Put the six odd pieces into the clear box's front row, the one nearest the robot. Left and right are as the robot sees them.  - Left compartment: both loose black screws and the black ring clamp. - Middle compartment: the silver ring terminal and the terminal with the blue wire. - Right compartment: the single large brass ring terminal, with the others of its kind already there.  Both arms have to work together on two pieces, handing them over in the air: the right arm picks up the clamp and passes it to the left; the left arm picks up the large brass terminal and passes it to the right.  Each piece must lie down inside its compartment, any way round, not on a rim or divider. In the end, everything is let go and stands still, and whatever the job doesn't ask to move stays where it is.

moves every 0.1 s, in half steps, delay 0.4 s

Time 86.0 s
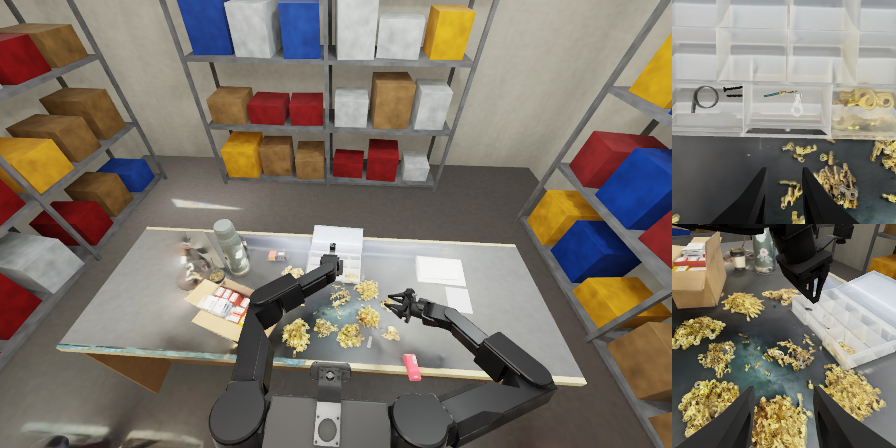C545 R545740384415526546547499588037e626697305 L492761430505593536600498492025e433708367

L480490509
L480490509
L480490509
L480490509
L484490507
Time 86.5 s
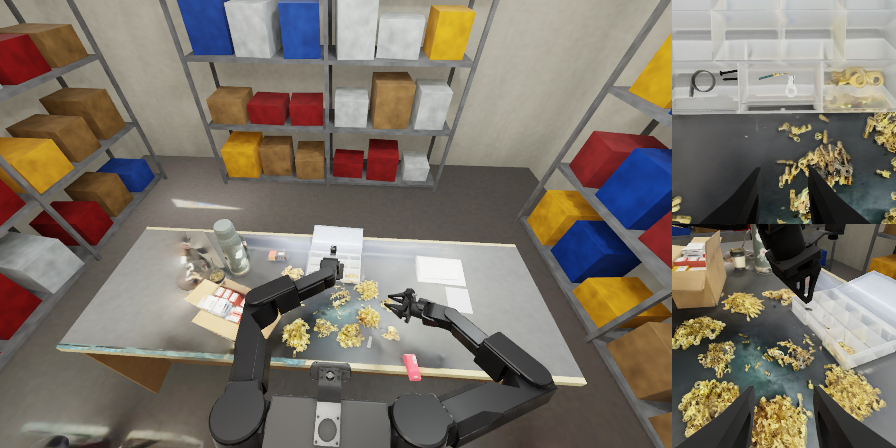C545 R545740384415526546547499588037e626697305 L493759426506593536599498489029e429707367

L492490504
L498494502
hold
hold
hold
hold
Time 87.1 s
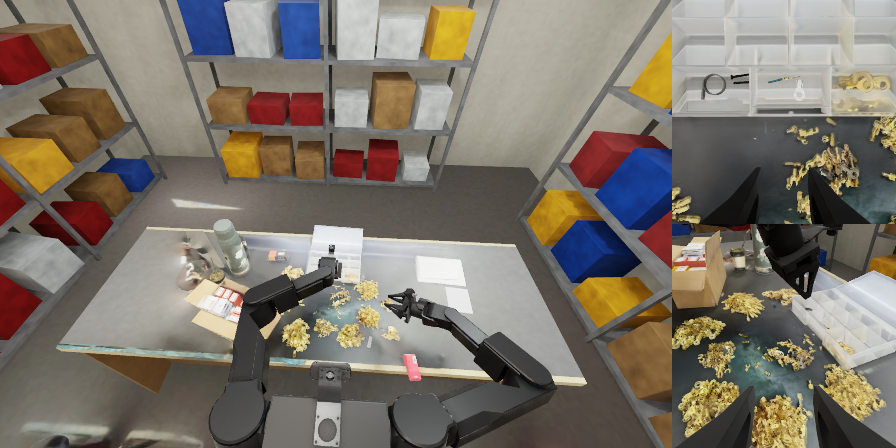C545 R545740384415526546547499588037e626697305 L490758426505592538599499490029e428707367

hold
hold
hold
hold
hold
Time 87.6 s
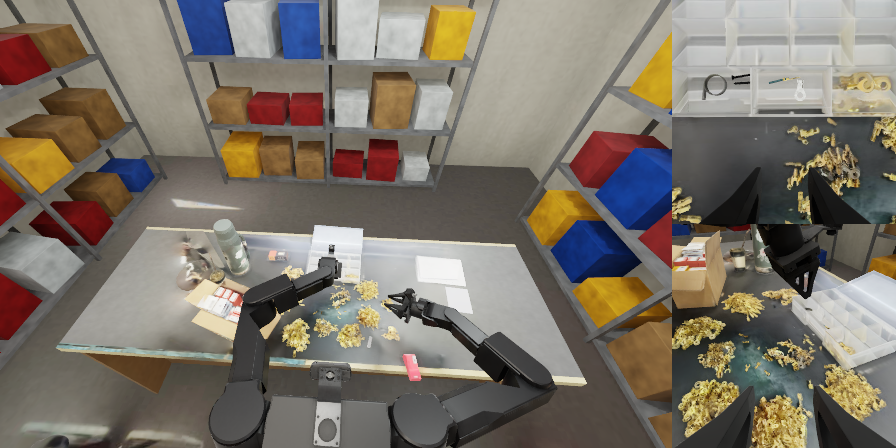C545 R545740384415526546547499588037e626697305 L490758427504592538599500490029e428706367

hold
hold
hold
hold
hold
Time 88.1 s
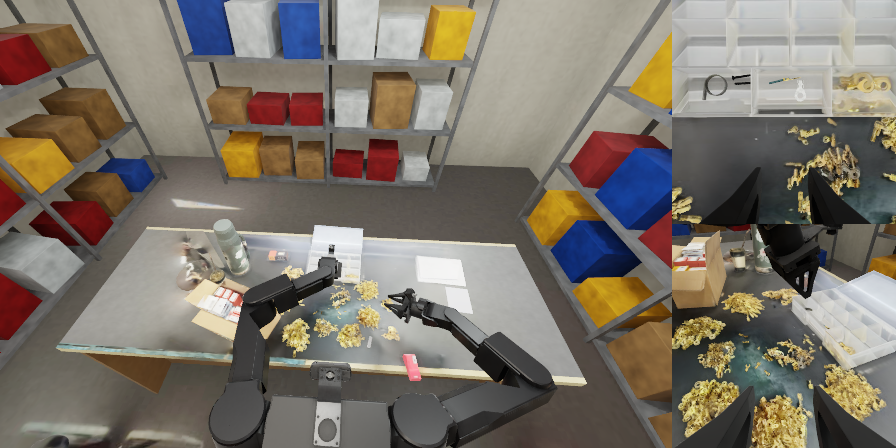C545 R545740384415526546547499588037e626697305 L490758427504592538599500490029e428706367

done
